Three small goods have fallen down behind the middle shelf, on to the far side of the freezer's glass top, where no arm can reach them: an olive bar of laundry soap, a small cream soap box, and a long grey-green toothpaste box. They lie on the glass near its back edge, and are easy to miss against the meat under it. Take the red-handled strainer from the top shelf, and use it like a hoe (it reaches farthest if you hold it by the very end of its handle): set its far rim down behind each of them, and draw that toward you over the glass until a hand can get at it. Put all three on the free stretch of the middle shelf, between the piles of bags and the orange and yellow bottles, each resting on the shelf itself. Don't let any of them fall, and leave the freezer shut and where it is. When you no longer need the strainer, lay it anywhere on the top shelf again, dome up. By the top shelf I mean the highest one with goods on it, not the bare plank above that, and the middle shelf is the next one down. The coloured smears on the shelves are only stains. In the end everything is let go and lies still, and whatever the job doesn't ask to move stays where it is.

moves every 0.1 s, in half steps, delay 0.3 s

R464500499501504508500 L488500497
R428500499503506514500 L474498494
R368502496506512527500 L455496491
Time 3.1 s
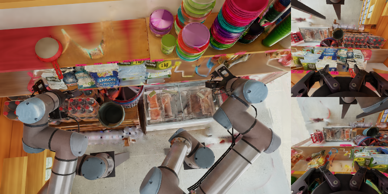C574 R590711331497589546400501491088 L406707315496587549401502488087

R322502495507516537500 L439496487
R288502494509520543495 L427494484
R268502493509522547495 L421494482
R258502490508522549493 L417494482
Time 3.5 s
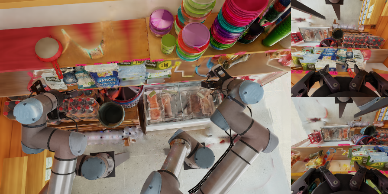C574 R582711331493588547400496493088 L403707314495587549401502488087

R252502489508522551490 L415494482
R250502489508522551493 L415494482
R248504489508522553500 L413494479
R248504487510522553494 L413492479
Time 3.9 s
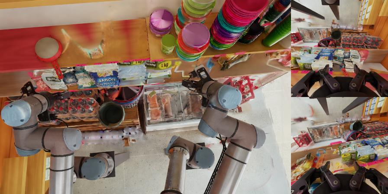C574 R555711330482584552403478501084 L394707312495587549401502488087

R248504487510522553500 L413492479
R248502487510522553500 L413492481
R246502487510522553500 L413494481
R246502487510522553495 L413494481
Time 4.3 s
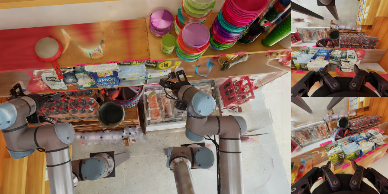C574 R526711330470576557410458509078 L384706310495587549401502488087

R246502485508524553500 L413494481
R246502485508524553494 L413494479
R246498487510524553490 L413494479
R248500487510522553494 L413494479
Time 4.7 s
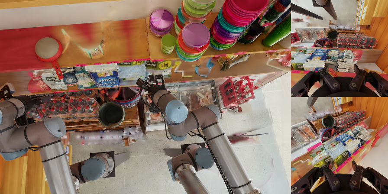C574 R496712329460566564422439515076 L374705307495587549401502488087

R248500487510522553500 L413494479
R248502487510522553495 L413494479
R250502487510522553500 L413494479
R250502487510524553500 L425494482
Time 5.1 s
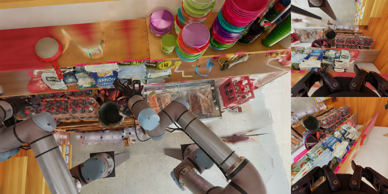C574 R465712328454554570438423519070 L363705305495587549401502488087

R250502487510524551500 L435494485
R250504487510524551495 L455496491
R252504487510522551495 L470498494
R282504488509520545494 L484500497
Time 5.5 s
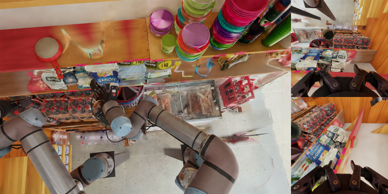C574 R435712328451541577458411520067 L353704303495587549401502488087

R312504488507516541490 L492500497
R370504490504512528500
R418504494503508518500
R456502497501504510500
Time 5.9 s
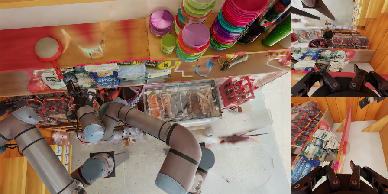C574 R406712327451527583479404519063 L349704302495587549401502488087

R478502498
R490500499
R496500500
hold
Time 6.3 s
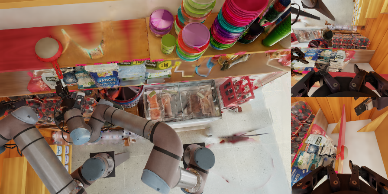C574 R394712326452522585489402518056 L348704301495587549401502488087

hold
hold
hold
hold
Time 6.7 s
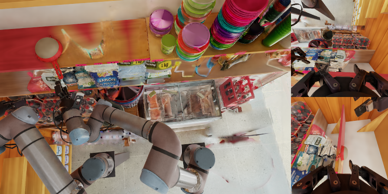C574 R393712326452521585490402518056 L349704302495587549401502488087

R495514514510500505500
R488530529521502512500
R478546549531502516487
R471554566537504519487
R467546572529504516478
R466536574521502512478
R471524564514502507481
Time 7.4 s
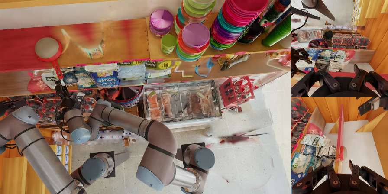C574 R391715328452513587494401511056 L349704302495587549401502488087

R474516554508500503488
R481510539504500502462
R488506525502500500466
R493504516500500500468
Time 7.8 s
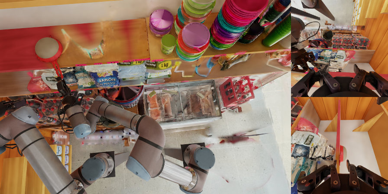C574 R387720337452502588499400501036 L349704301495587549401502488087

R497502508500500500470
R500502506500500500479
R500502504500500500493
R500502502500500500493
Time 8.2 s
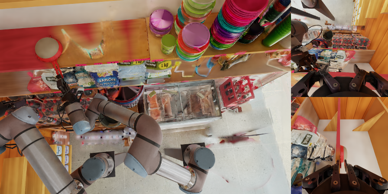C574 R385720340452500588500400500015 L349704302495587549401502488087

R500500502500500500493
hold
hold
hold
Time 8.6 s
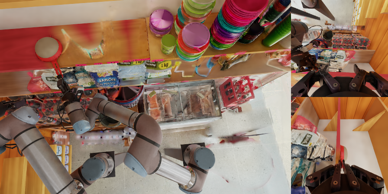C574 R385720341452500588500400500008 L349704302495587549401502488087

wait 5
R507480486
R514462475
R540438451498494498493
R562422428496490496493
R597422405492478493493
R625424385489470491493
R650434371487462489493
R669442362485458487493
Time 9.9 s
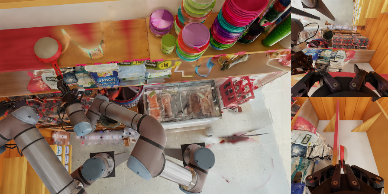C574 R389714336451501587499400501008 L349704302495587549401502488087

R677452361483456487493
R681462361481456485493
R680488377476460478493
R677510393470466474493
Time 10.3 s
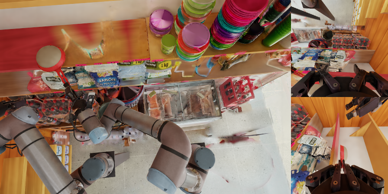C574 R405705322439508579494400505008 L349704302495587549401502488087

R670546421465474465493
R665576444457482459493
R657612472452490450493
R653638493446496442493
